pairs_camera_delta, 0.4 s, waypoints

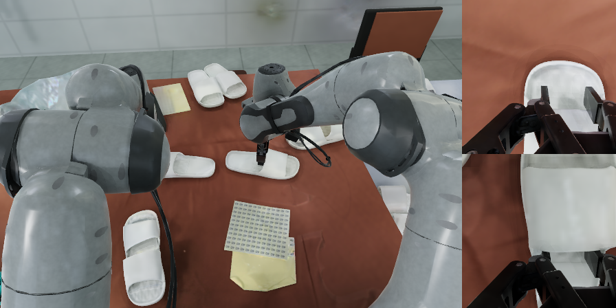R 101 11 1084, 0 66 75, -19 73 -65, 42. L -259 20 1076, 0 66 75, 9 -75 66, 42. Camera 860, 0 -66 -75

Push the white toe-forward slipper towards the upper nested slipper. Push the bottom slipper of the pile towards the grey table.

R: position x=+61 y=+10 z=-10 rotation rx=+0.1 ry=-3.7 rz=-4.2 grip=+1 | L: position x=+63 y=+9 z=-8 rotation rx=+0.1 ry=-1.7 rz=-1.9 grip=+1
